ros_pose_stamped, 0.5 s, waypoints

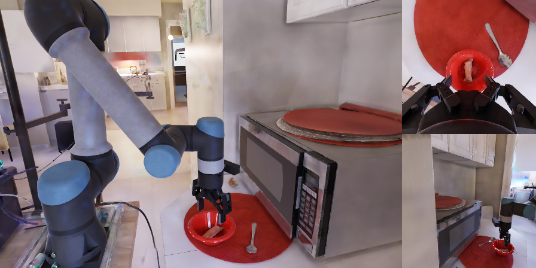R 378 45 85, -1 0 -100, 56 -83 -1, 85. Camera 258 -603 552, 14 94 -30, 99 -15 -2
pose: {position: {x: 0.3785, y: 0.0454, z: 0.0849}, orientation: {x: -0.957, y: -0.290, z: 0.003, w: 0.002}}
gripper: {position: 0.0849}

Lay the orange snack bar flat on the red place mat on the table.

pose: {position: {x: 0.3778, y: 0.0455, z: 0.0280}, orientation: {x: -0.957, y: -0.291, z: -0.001, w: 0.001}}
gripper: {position: 0.0415}
